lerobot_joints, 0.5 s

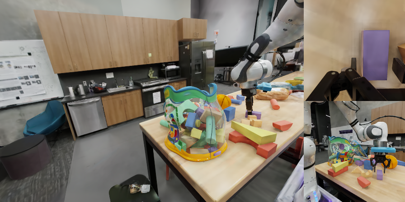R joints -14 3 -28 -136 -9 134 -53, 334 -341 35, -17 -5 -98, -30 95 1, 60. Camera 55 550 400, 82 -49 -30, -54 -83 -10
{"j1.pos": -14.1, "j2.pos": 3.2, "j3.pos": -28.3, "j4.pos": -136.0, "j5.pos": -9.3, "j6.pos": 134.2, "j7.pos": -52.7, "grip.pos": 69}

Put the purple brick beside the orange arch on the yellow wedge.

{"j1.pos": -14.2, "j2.pos": 4.1, "j3.pos": -28.4, "j4.pos": -136.3, "j5.pos": -8.8, "j6.pos": 136.1, "j7.pos": -53.3, "grip.pos": 69}
